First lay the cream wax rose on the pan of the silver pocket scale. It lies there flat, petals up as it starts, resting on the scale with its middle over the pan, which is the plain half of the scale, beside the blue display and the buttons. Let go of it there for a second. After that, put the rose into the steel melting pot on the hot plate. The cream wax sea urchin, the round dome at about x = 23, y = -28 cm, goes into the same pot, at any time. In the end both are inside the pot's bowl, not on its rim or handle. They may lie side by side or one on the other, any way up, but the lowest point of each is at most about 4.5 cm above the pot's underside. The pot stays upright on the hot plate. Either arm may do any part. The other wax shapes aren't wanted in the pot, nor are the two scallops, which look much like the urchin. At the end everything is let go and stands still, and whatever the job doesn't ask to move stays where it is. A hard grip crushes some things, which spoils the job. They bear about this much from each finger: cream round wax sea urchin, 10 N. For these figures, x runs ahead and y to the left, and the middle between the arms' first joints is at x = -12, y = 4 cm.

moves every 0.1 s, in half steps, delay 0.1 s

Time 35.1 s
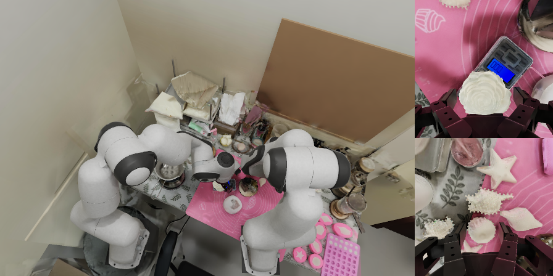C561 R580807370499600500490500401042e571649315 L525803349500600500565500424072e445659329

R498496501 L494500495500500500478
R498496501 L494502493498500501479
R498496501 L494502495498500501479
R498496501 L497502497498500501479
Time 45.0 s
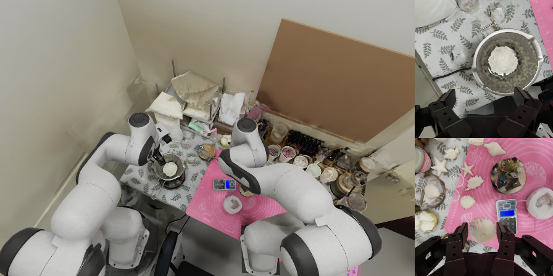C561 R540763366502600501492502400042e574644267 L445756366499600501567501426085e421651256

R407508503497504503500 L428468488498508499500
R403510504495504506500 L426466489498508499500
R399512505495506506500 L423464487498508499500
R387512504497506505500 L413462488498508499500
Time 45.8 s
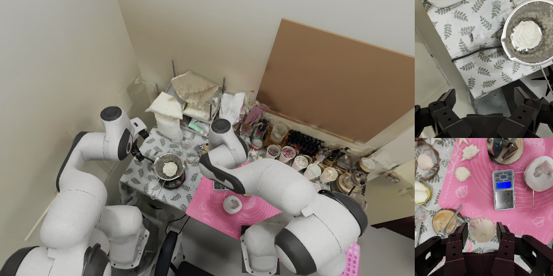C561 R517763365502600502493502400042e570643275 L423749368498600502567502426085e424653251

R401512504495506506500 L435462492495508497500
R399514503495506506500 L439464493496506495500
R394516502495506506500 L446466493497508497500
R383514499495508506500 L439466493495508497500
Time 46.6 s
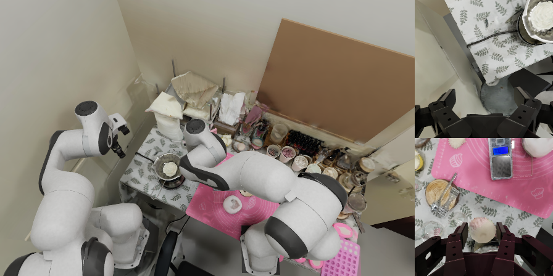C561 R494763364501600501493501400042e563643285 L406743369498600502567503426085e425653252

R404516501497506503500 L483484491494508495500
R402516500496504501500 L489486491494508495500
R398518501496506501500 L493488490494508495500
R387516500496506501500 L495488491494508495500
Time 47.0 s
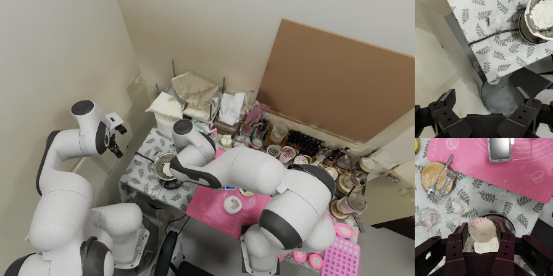C561 R483763363500600502492502400042e559644290 L404743369498600503567503426085e425653252

R408516498496506501500 L497488490494506495500
R405526497496504499500 L498490492495506497500
R403534497496504499500 L499494496
R410534498496504499500
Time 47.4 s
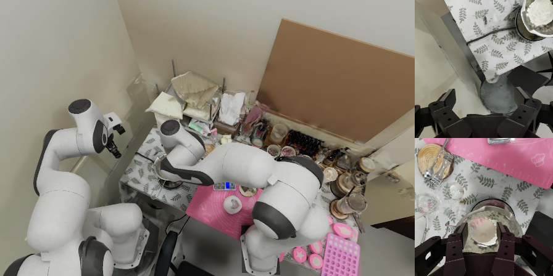C561 R471763363500600502493502400042e554645296 L404741368500600500565500424085e424653252

R424556496494506500500
R443574498494506500500 L504502501
R460578499496506499500
R467574501496506501500
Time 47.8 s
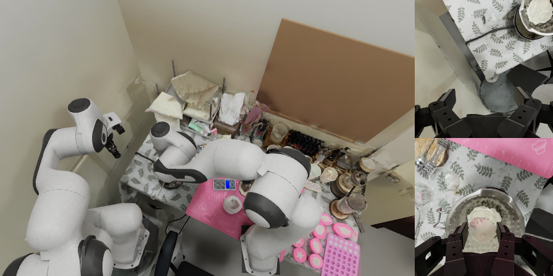C561 R465769362501600501493501400042e550648303 L404741368500600500565500424085e424653252

R471562502499506502500
R473550502499504502500
R474536504
R475528501499504504500
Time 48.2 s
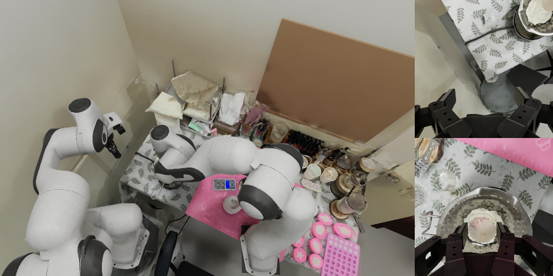C561 R465775362502600500493500400042e548649306 L404741368500600499564500423085e424653252

R473522502501506504510
R475520501501506504510
R477520501501506504507
R477520501
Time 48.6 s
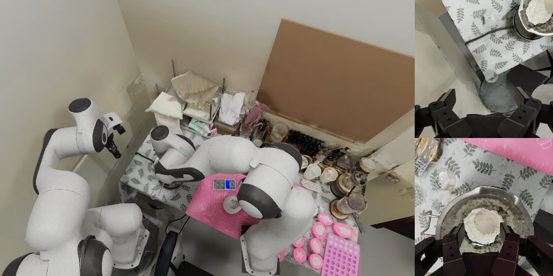C561 R464775362501600500492500400051e547650307 L404741368500600499564500423085e424653252

R482518501
R486514502
R492508502
R497502503
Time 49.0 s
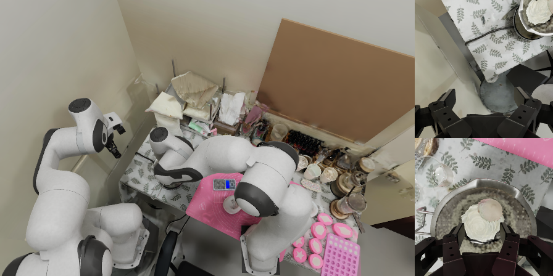C561 R462778362500600500490500400051e546651309 L404741368500600499564500423085e424653252

hold
R502496499
R502486499
R503478497
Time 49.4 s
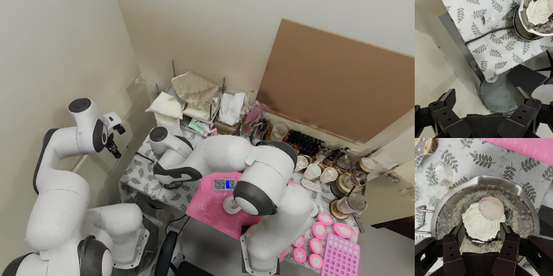C561 R461778363500600500490500401051e545651309 L404741368500600499565500424085e424653252

R503450497
R507424494
R506400492
R507390488
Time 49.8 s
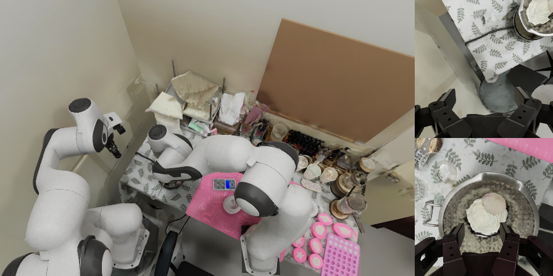C561 R460772365499600502489502401051e547650307 L404741368500600499565500424085e424653252

R506394484
R506420479495496497500
R504436480493494498533
R503450480493494498533
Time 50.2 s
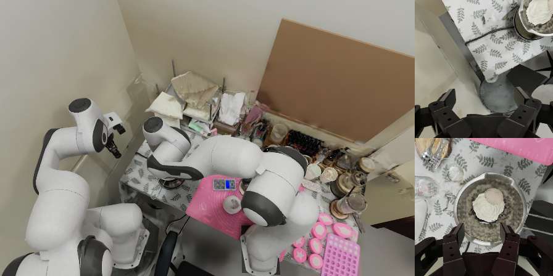C561 R459759365500600503488503401055e549648302 L404741368500600500565500424085e424653252

R501458481493494498530
R501460481494494500521
R503464480494494500511
R504466480494496500500
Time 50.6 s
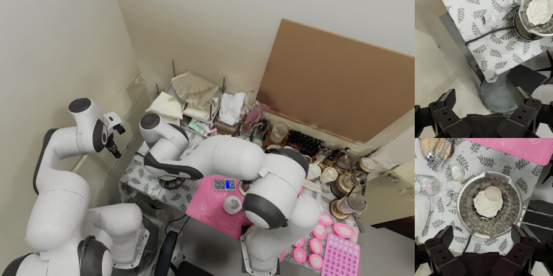C561 R458754365500600503488503401085e550647301 L404741368500600500565500424085e424653252

R504468480494496500500
R504470480494496500500
R504470480493494498500
R506474479493494498500
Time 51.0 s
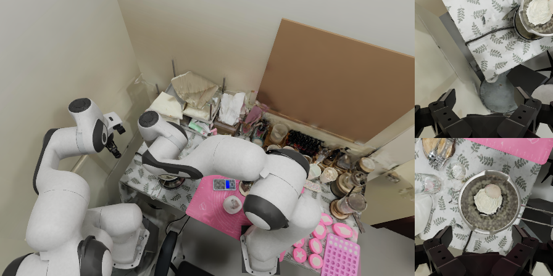C561 R457751365500600503488503401085e550647301 L404741368500600500565500424085e424653252

R506480479493494498500
R508484479494496500500
R511488480494496500500
R511490480494496500500
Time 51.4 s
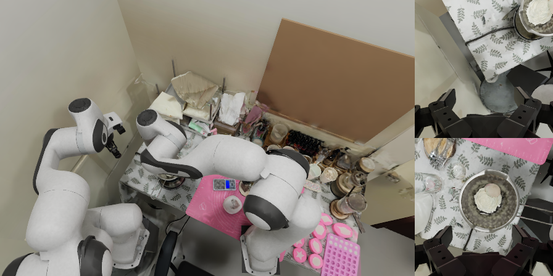C561 R456750365500600503488503401085e550647300 L404741368500600500565500424085e424653252

R511490480494496500500
R509490483496496499500
R509492489
R508496493
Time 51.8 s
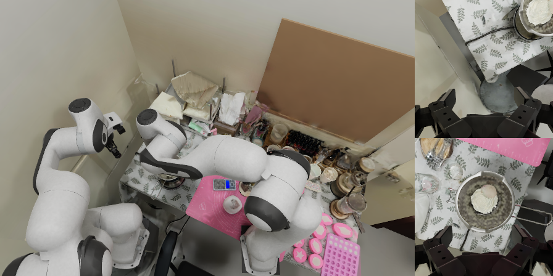C561 R457749363500600500490500401085e551647299 L404741368500600500565500424085e424653252

R508502498
R506504500
R507506502
R502504501
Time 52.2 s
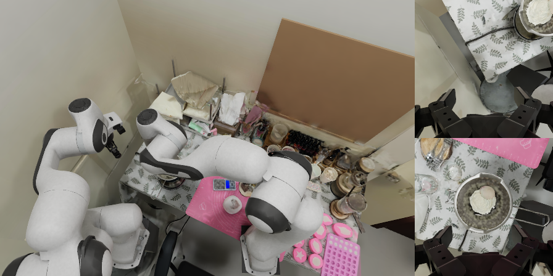C561 R458749362500600500490500400085e551646299 L404741368500600500565500424085e424653252

hold
hold
hold
hold
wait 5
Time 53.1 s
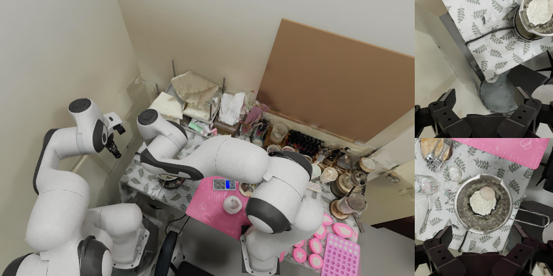C561 R458749362500600500490500400085e551646299 L404741368500600500565500424085e424653252

hold
hold
hold
hold
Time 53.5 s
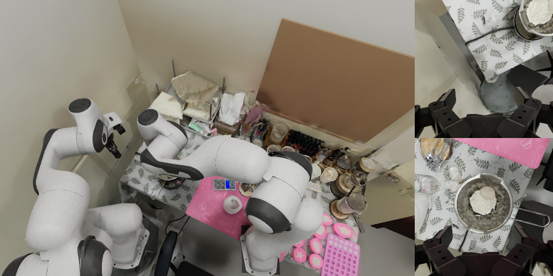C561 R458749362500600500490500400085e551646299 L404741368500600500565500424085e424653252

hold
hold
hold
hold
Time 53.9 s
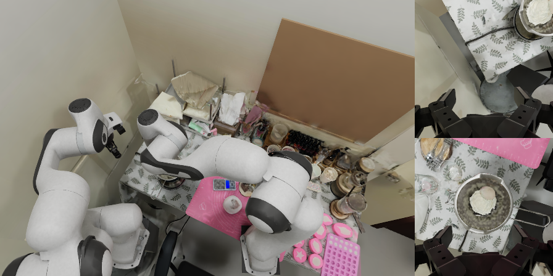C561 R458749362500600500490500400085e551646299 L404741368500600500565500424085e424653252

hold
hold
hold
hold
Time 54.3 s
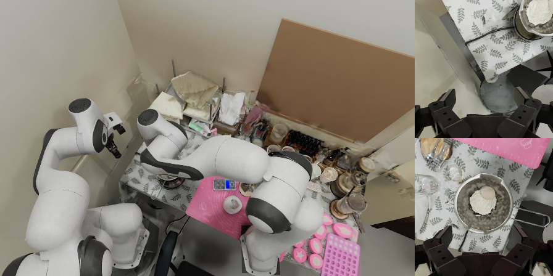C561 R458749362500600500490500400085e551646299 L404741368500600500565500424085e424653252

done
